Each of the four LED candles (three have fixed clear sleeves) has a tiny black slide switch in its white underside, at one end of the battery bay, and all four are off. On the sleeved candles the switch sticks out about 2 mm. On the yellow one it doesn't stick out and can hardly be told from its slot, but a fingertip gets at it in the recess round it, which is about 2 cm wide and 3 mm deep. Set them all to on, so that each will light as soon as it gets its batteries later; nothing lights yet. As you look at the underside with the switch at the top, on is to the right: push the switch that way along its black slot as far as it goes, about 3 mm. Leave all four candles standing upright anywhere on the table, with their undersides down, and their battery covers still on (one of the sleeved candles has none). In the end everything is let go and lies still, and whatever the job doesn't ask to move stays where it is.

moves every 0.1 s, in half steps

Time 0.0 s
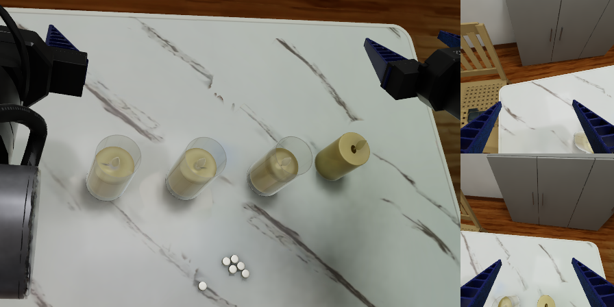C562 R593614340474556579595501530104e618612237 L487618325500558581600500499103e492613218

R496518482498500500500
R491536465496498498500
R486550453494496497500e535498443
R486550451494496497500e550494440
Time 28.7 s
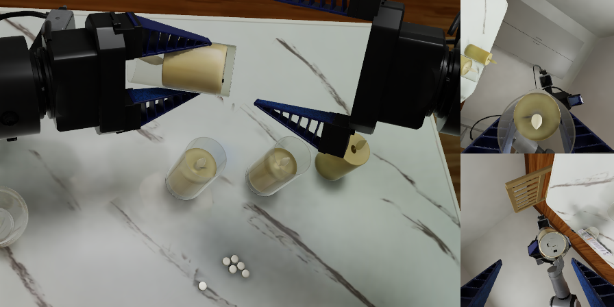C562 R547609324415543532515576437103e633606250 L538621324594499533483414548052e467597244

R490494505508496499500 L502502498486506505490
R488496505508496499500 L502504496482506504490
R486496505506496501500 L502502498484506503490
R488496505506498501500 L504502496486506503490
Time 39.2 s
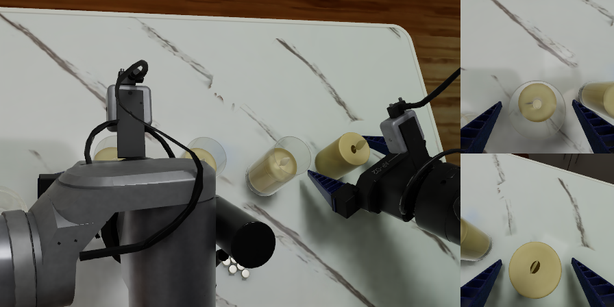C562 R600671326457570556579500561103e647603226 L521666307493587549599501513103e466589254

R495504506 L500486498
R498504504 L502492500
L502496500
hold
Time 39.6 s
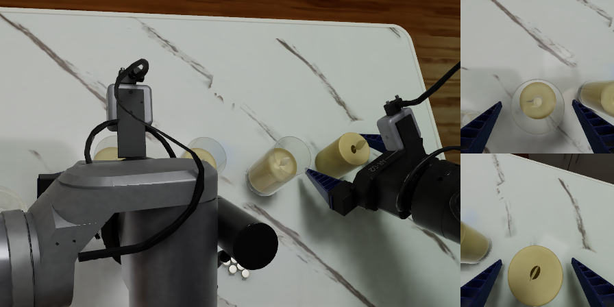C562 R600672327457571556579500561103e646604227 L521664307493587549599501513103e466589254

hold
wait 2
R500500500500500500460 L502492500
R500500500500500500460 L502486498
R500500500500500500460 L502478496499496494500
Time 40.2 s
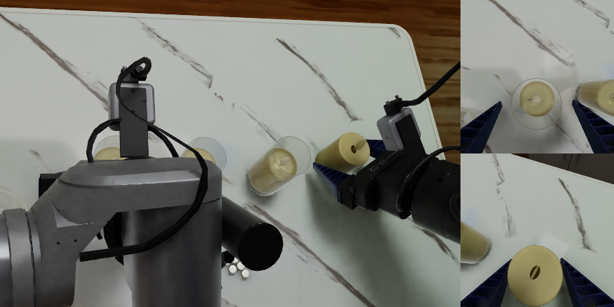C562 R600672327457571556579500561065e646604227 L522662307493587549599500513103e465588254

R500500500500500500460 L500472496497494488500
R500500500500500500460 L500470498496490482500
R500500500500500500460 L504472498494486477500
R500488500500500500460 L504472500494484475500
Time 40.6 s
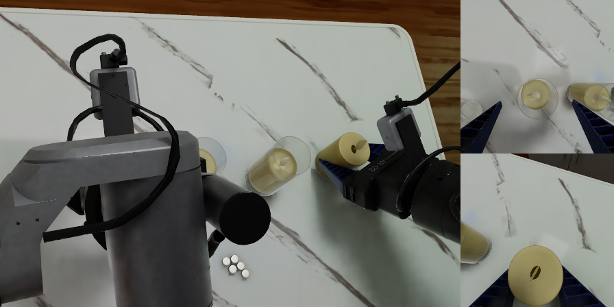C562 R600672327457571556579500561048e646604227 L522657306501589545597487522103e460585253

R500476500500500500460 L504470502494484475500
R500460502 L504472502494486477500
R500452500 L504472504494486477500
R494448501495502508490 L504472504494484477500
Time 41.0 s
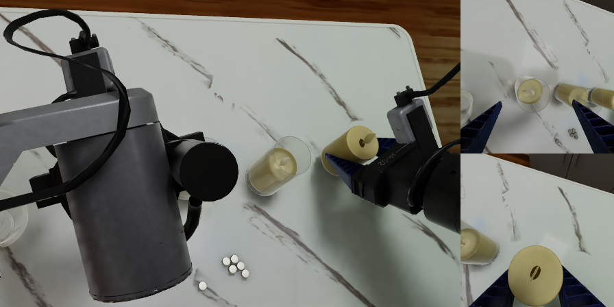C562 R599664327456571555580502561048e648603227 L523651307512590542590473533103e456583250

R490450501491504515490 L503472506494484477500
R486450505486504523490 L504472504494486475500e484500476
R482452504481506528490 L501472506494486475500e484500474
R481454506479506528490 L504472504492484477500
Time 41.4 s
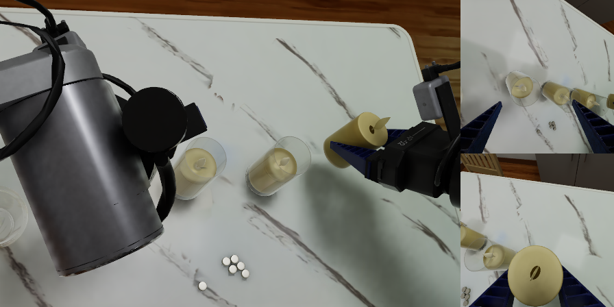C562 R595655326445568548579524556048e650601231 L524645307523589539580460544103e452582245

R478458502479506528490 L503472506494484477500
R476460504479508528490 L503472508494486477500
R474464502479508530490 L501474506492486477500
R470464503479506530490 L501472510494484477500
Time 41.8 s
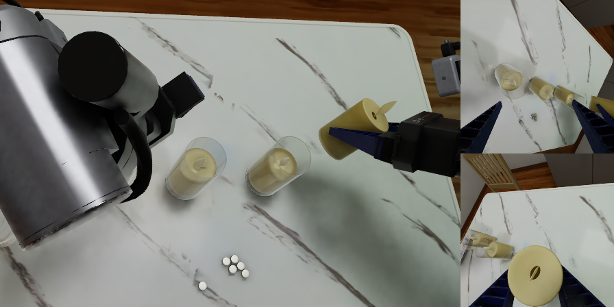C562 R588647326433562540574549546048e650601236 L525639309534586538568450554103e449580243

R468466503479506530490 L501474508494484477500
R466466503479508530490 L503474508494484477500
R466468501479508530490 L503474508494484477500
R464468503479506530490 L503474508492484477500
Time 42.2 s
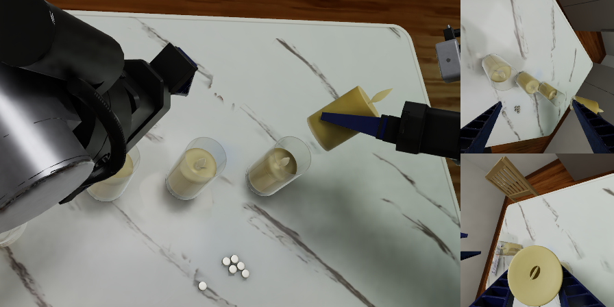C562 R581640326422552535562571533048e647602240 L526633310544582538552443563103e447580239

R464470503479506530490 L503474508492484477500
R462470503479508530490 L503474510494484477500e498512480
R462472501477508530490 L503476510494484477500e500514478
R460472500479506532490 L507474511492484475500
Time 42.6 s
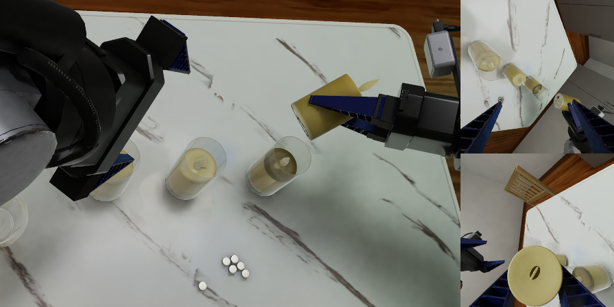C562 R572634326413538532545587518048e642604242 L527627312553575539534439571103e447581235

R462474503479506532490e461518505 L507474511494484475500
R462476503477508530490 L507476511494484477500
R460472502479508530490 L509476509492484477500
R460474500479508532490 L511476513492484475500
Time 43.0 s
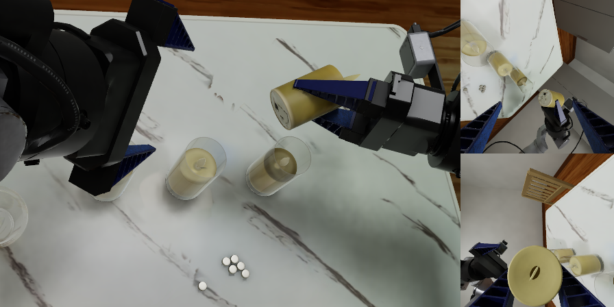C562 R563629325408523531524597501048e635607243 L529622314560568542516438577103e447583233

R460476502477508532490 L511478513494486475500
R460476502477506530490 L513480513494486477500
R462476503481506528490 L515482511494486479500
R476486502488504517490 L511490507495490486500
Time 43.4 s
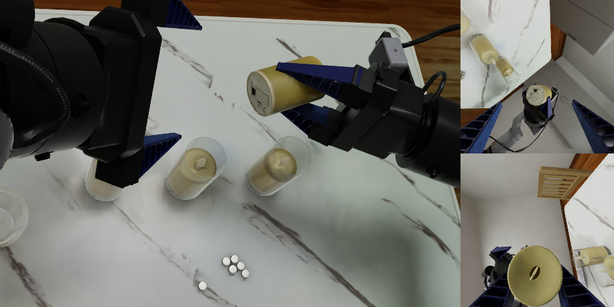C562 R555624326406509533504599486048e628610242 L532618316566560545499441580103e448586231

R482490500489504515490e502500496 L510496505495492488500
R482488502488504517490e506500497 L511498507497492488500
R480496496489502513490 L511500507497492488500
R484496499491504511490 L509500507497494490500
